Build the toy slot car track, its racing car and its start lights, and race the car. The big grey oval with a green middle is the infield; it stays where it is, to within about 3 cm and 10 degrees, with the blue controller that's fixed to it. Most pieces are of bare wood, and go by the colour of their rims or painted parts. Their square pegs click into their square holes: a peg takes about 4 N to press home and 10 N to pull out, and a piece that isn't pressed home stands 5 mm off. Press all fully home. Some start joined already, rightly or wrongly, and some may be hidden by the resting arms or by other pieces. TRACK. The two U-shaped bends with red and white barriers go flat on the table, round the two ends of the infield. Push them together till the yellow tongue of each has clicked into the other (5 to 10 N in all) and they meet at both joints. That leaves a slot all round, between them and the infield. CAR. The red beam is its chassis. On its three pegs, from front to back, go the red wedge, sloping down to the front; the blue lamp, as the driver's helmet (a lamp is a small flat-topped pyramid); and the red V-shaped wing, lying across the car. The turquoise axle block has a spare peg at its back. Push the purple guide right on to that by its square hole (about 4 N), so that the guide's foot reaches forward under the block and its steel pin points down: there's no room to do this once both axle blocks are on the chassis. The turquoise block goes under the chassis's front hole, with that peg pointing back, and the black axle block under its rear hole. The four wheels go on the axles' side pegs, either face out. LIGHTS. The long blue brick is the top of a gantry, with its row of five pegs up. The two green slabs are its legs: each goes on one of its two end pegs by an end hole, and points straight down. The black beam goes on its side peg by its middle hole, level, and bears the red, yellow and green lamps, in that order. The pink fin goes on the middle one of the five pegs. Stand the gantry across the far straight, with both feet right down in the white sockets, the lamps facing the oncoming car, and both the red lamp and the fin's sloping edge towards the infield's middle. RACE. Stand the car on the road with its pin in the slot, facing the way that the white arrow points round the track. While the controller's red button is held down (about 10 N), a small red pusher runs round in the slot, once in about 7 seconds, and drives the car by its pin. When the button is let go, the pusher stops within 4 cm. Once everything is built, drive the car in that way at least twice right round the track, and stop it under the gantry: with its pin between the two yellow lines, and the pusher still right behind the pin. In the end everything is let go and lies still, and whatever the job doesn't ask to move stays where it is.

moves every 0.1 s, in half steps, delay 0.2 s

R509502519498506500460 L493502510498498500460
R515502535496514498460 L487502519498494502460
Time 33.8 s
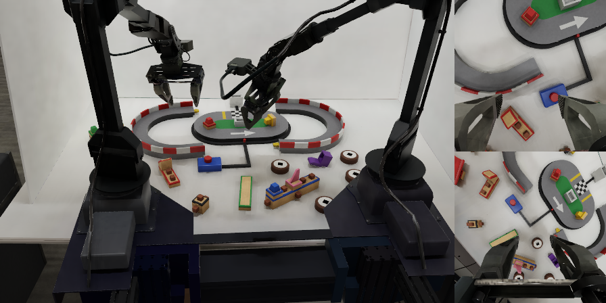C533 R518635503478594527552488584068 L470633514516596524404509526068

R531504568494526496473 L473502538496490504473
R539498595494534498492 L464502552496488504493
R556502612492542497500 L449506562494484506500
R569504619490546497500 L439512570494482506500
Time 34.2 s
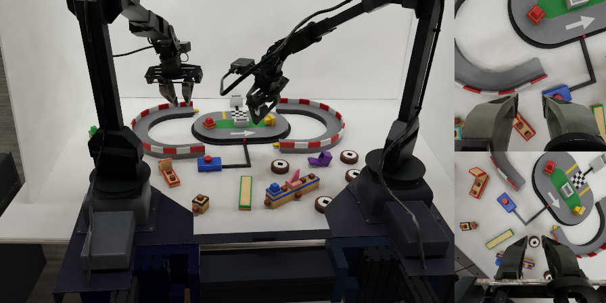C533 R522637509483595525559489580028 L467635517514597521403509522028

R582508616490548497500 L431516571493480508500
R586510611490546499500 L426520573493478508500
R595514603490546499500 L423524567492480505500
R599516597490544499500 L419528562492480505500
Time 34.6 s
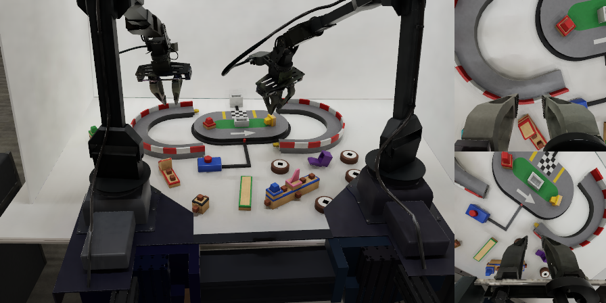C533 R535640527493597521578492562028 L457639527509598516401507510028

R604516590492544499500 L418530556494480506500
R610518584492544501500 L416534552492480505500
R615520577492542501500 L419536544494480506500
R619522569492542501500 L417538540494482506500
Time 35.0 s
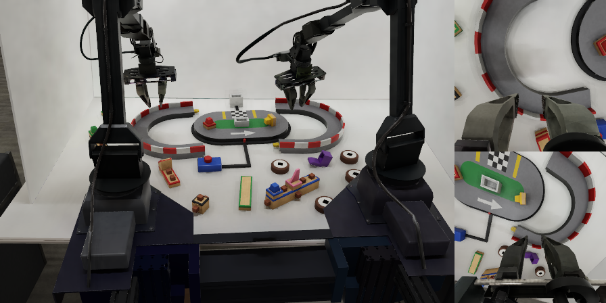C533 R554645542500599514591494540028 L444646536504599510400504497028

R620526559492540501500 L425538533496484506500
R620528553492540501500 L432536527496486506500
R611528542494536502500 L444530524498488504500
R602526534496532502500 L450528520498490504500
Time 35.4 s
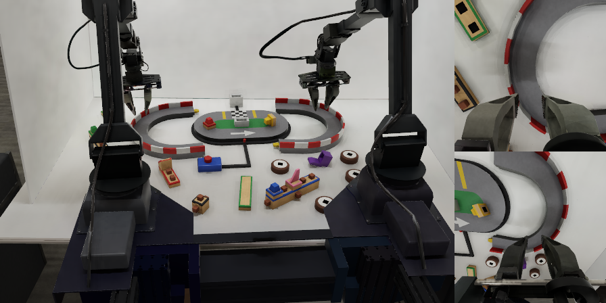C533 R575652552503600506599496517028 L431656541501600503401501486028

R578528526500524502500 L465524517502494504500
R559526522502520502500 L477520514
R531522518502512500500 L485512513
R513516517504506500500 L489506513
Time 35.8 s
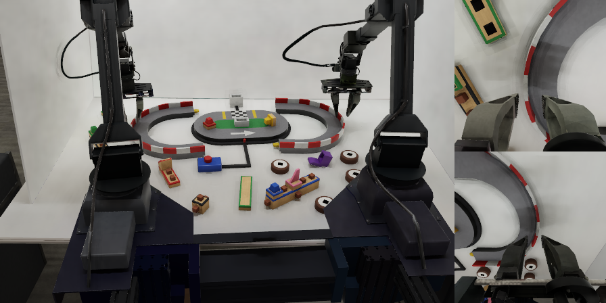C533 R592660555503600500600497499028 L425663542500600500402500481028

R501500518506502500500 L491498511
R503490518506502500500 L491490511
R501484518506502500500 L493486510
R501482516506502500500 L491486509
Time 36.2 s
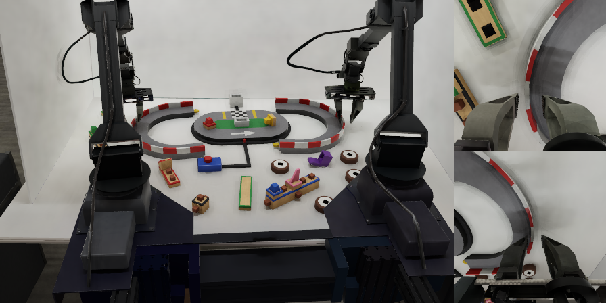C533 R594665555502600498600498496028 L424667543499600500402499481028

R501484514506500500500 L491484511
R501482516506502498500 L493484512
R501484512 L493484512
R501486510 L495488508
R502488506 L496488506
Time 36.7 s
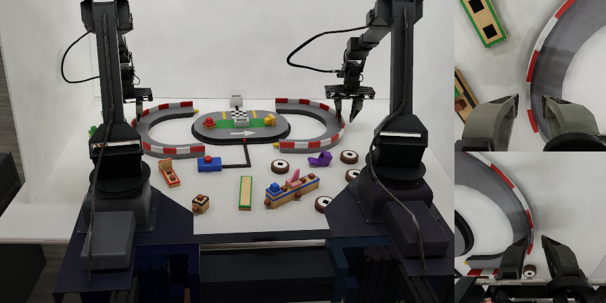C533 R594665556502600499600498495028 L424667543499600501402499481028

R500490506 L498490504
R502490504 L498490506
R500492502 L500496502
R500496502 L500496502
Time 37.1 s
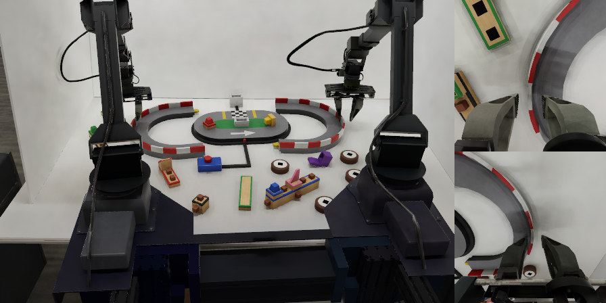C533 R594664557502600500600498495028 L423666544499600502402499481028

hold
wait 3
R494514500500498502500 L498514498498498500500
R486530499500494502500 L496528498
R488538497 L496536498
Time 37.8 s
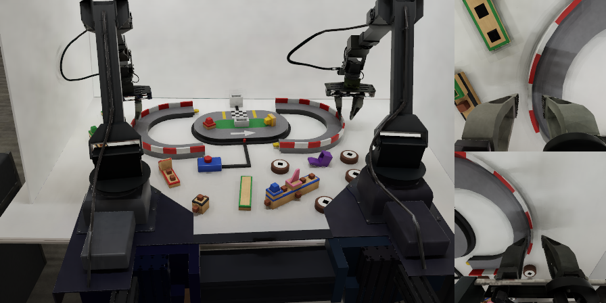C533 R595664558503600501600498495028 L423665544498600502402499481028

R488546493 L498544496
R495540490494498500500 L501536492
R495530490494498500500 L503526492
R495520490 L503520492
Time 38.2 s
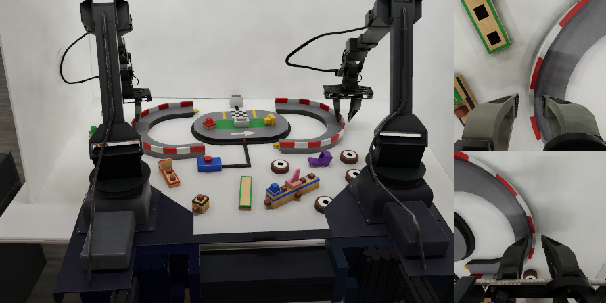C533 R594666559502600503600498496028 L422668545498600503402499480028

R497518492 L501520492
R499518492 L503520492
R499518492 L500514494
R499514492496498502472 L502508496498500498472
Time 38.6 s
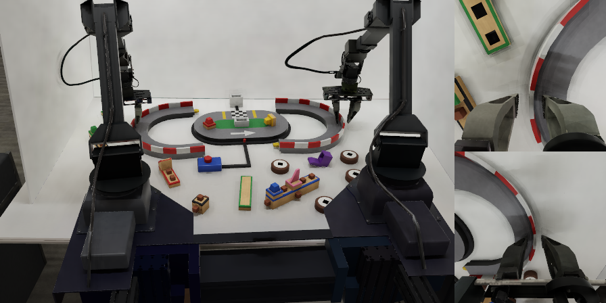C533 R593668559502600503600498496028 L423669544498600503402499480028

R498508496498498500472 L500504498498500498472
R500502498500500500485 L500502498498500500486
R500502500500500500495 L500502498498500500495
R498502498500500502495 L498502500500500500495
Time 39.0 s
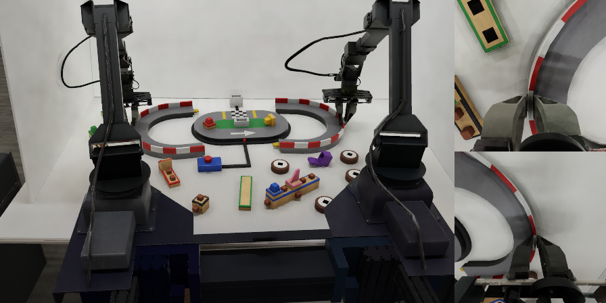C533 R593669558502600501600498497006 L423671544499600502402499480005

R498504498500500500495 L500500500500500500495
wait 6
R491498507500496500495 L508496505500502500495
R485494515500492500495 L515494509500504500495
R476492530500486500495 L528492522500508500495
R465492542502480500495 L542494531500512500495
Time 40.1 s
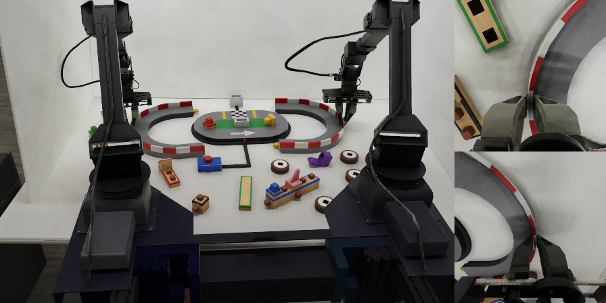C533 R593669558502600501600498497006 L423671544499600501402499480006

R465498540502482500495 L551494538502514500495
R472502532502486502495 L553494538502514500495
R482498521502492502495 L544496531502512500495
R489500511 L536500527502510500495
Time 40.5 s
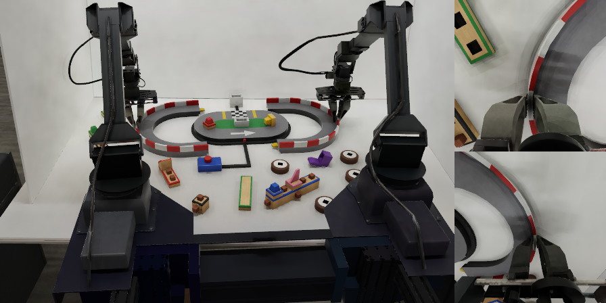C533 R589669564502600502600497507006 L427671548499600500401499485006

R492500505 L523500518502506498495
R492500505 L517498511
R492502503 L516498507
R492500503 L514498505
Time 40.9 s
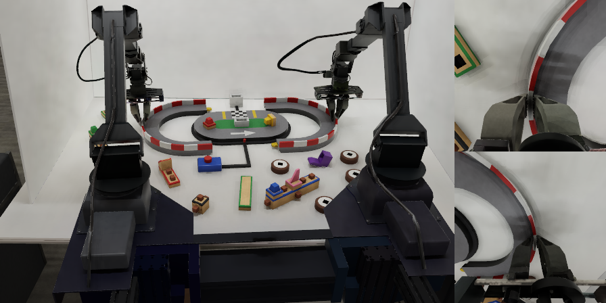C533 R588669565502600502600498509006 L431671552499600501401499488006

R492500503 L516498505
R492500505 L516498505
R492500505 L514498505
R492500505 L514500503
R492500503 L508500503
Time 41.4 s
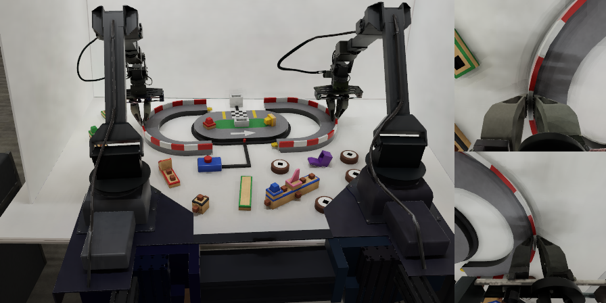C533 R588669565502600502600498509006 L431671552499600501401499489006

R494500504 L504500502
R492500503
R494500504
R492500505
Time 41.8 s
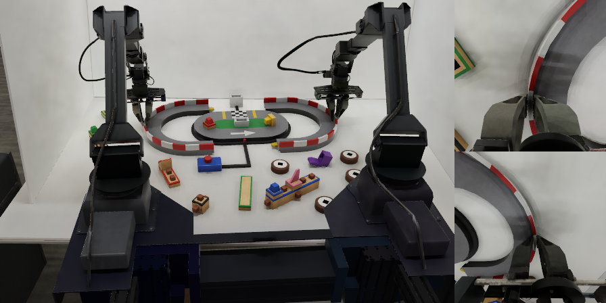C533 R588669565502600502600498509006 L432671552499600501401499490006

R492500503
R488502503 L508500501
R484506501 L516504499498502500495
R484506501 L516504499
R476504502 L522504500
R468506500 L522504498
R460506499 L520504497
R454506499 L522504496
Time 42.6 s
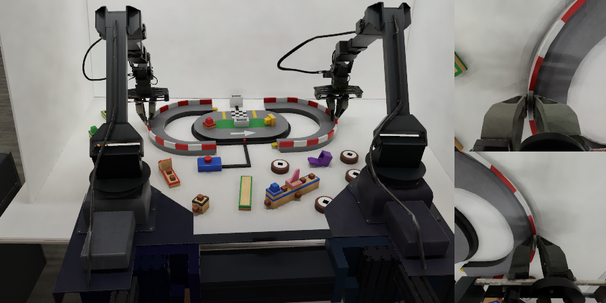C533 R588669565502600502600498509006 L435671553499600501400500491006

R450506496 L524506496
R448506494 L526504496
R444504494 L528504496
R446504492 L524504496
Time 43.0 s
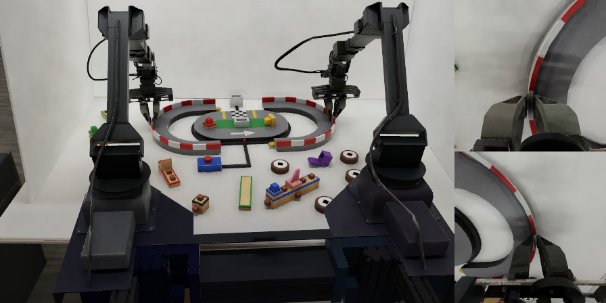C533 R586669566503600503600497508006 L438671553499600501400500491006

R450506492 L524504496
R452506493 L524504498
R451506490 L526504496
R447504490 L524504496
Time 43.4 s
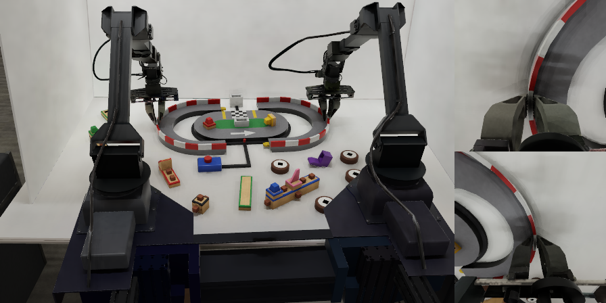C533 R581669566503600504600497509006 L443671554499600501400500491006

R443506490 L524504496
R443506490 L520504495
R449506490 L522504498
R451504490 L522504496
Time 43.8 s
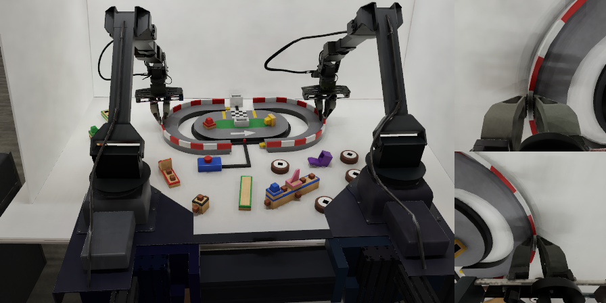C533 R578669566503600504600497509006 L446671554500600501400500491006

R447506490 L524504496
R443504490 L524504496
R443504490 L524504496
R445506490 L522504496
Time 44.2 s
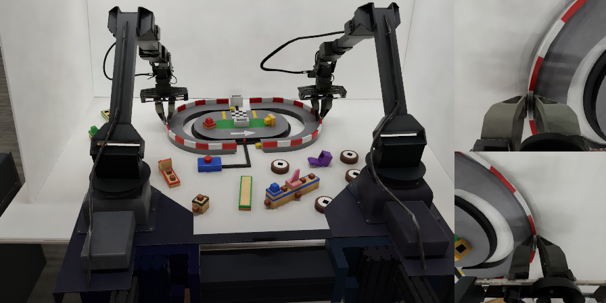C533 R575669565503600504600497509006 L450671554500600501400500491006

R449506490 L522506496
R448504492 L520504495
R451504490 L520504495
R451504490 L518504495
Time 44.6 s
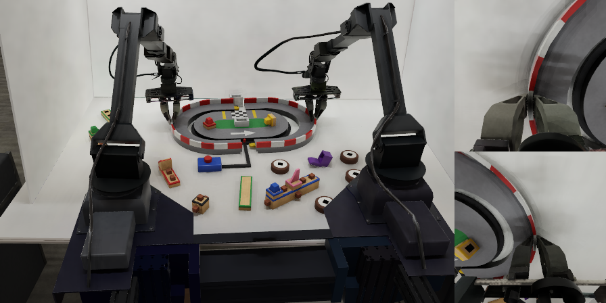C533 R570669565503600504600497509006 L454671555500600501400500491006

R454504493 L518504495
R452504493 L518504497
R455506491 L518504495
R455504491 L524504498
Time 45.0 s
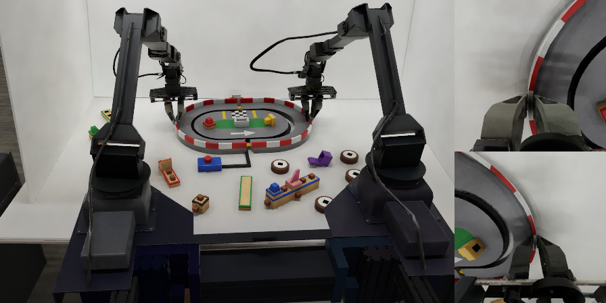C533 R567669564503600504600497509006 L457671555500600501400500491006

R451506490 L528504498
R447506490 L536504497
R441506490 L538504497
R439506489 L544504497
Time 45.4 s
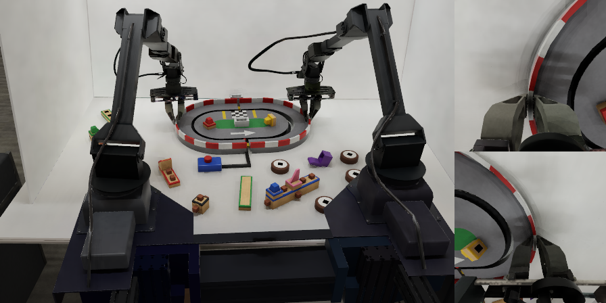C533 R566669564503600503600497508006 L457671555499600501400499491006

R433506489 L550504498
R429506487 L556504498
R427506485498496504495 L560504498
R427504487498494504495 L566504497
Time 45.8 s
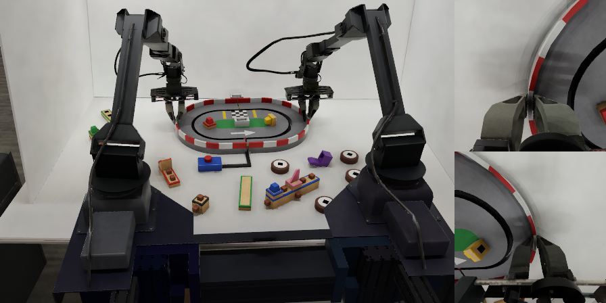C533 R564669565504600503600496508006 L457671555498600500401498490006

R423504486500494504495 L571504495
R417504486500494506495 L577504496500506496495
R413504486500494506495 L580504498502506496495
R407506483500494506495 L588502496502506496495
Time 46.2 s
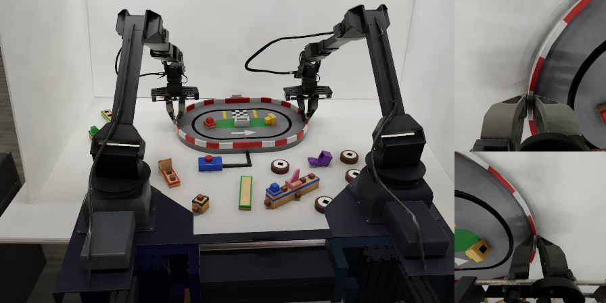C533 R564669565504600503600495506006 L457671555497600500401497489006

R401504483500492506495 L592502497500506496495
R397504482500490506495 L598502497502506494495
R391506482500490506495 L605504494500508494495
R385504482499490508495 L609504492500508494495
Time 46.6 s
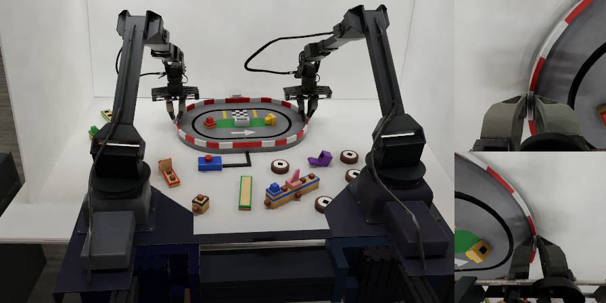C533 R564669565505600502600495505006 L457671556496600500401496488006

R385504482501488508494 L607504494502508494495
R381504479501488508494 L615504492503510492495
R375504479501488508494 L621504491501510492494
R375504479501488510494 L621504491501510492494
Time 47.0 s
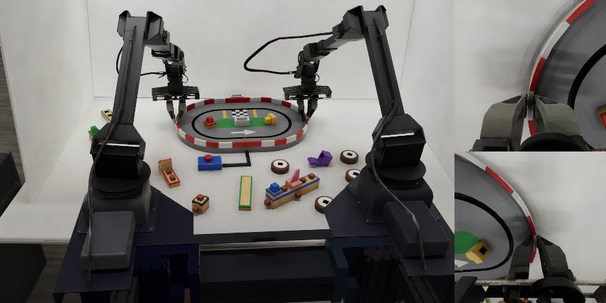C533 R564669565506600502600494504006 L457671556496600500401496487006

R377504479501486510494 L619504491503510492494
R500500500500500500494 L500500500500500500494
L500500500
R488502497 L512502499
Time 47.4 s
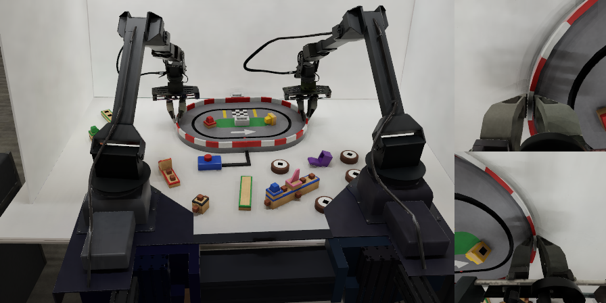C533 R564669565507600502600493503006 L457671557496600499401496486006

R488502499 L512502499
R486502497 L510500499
R488502497 L512500499
R488502497 L512500499
R488502497 L512500499
R488502499 L512500499
R488500499 L512502499
R488502499 L512500499
R488500499 L512500499
R486502497 L510500499
R488502497 L510502499
R488502497 L512502499
R486500499 L512500499
R488502497 L512500499
R488500499 L510502499
R488502499500498500516 L512500497500500500516
R488502497500498500516 L512500497500500500516
R488500497500498500513 L510500499500500500512
R496496500
R502496500 L496502498
R500496500
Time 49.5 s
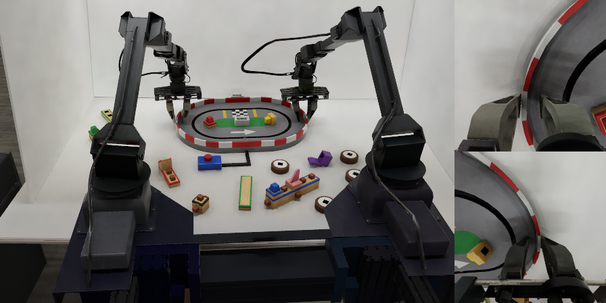C533 R562670565507600502600493505021 L459671557496600500401496487021

R502494502
R500486500 L498480500
R498476500 L500462502
R496462500 L479442514506494500500
R496446504 L458426527510490501500
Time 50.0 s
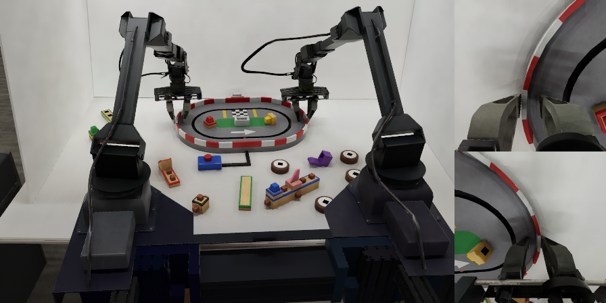C533 R562670564507600501600493504021 L459671556496600498401496487021

R500432498 L414432546518478501532
R503428492506500502500 L372448557524468504532
R507428480508502505500 L341466557526462506519
R514432471508502505500 L332474554528462506500
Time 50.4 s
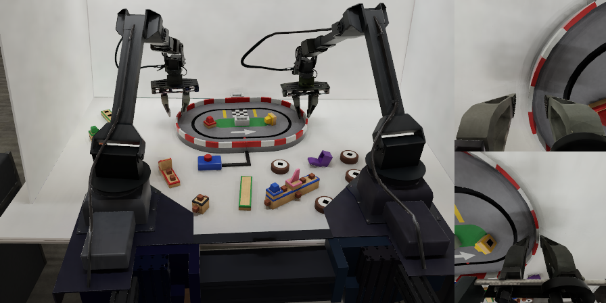C533 R562662563506600501600494504021 L452665560496600502403496478050

R516440471508502505500 L334484544526464506500
R518450469508502503500 L337492536525464508500
R518462473508502503500 L350504527522468508500
R518468477506502502500 L360516518518472507500
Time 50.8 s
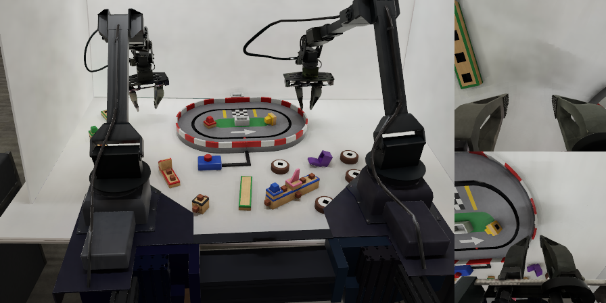C533 R563653557504600504600496503021 L426663567491599514410498457053

R515476485 L387522512514480505500
R515480489 L405526511512484505500
R512486497 L437528511508490505500
R512490501 L457526511504494504500
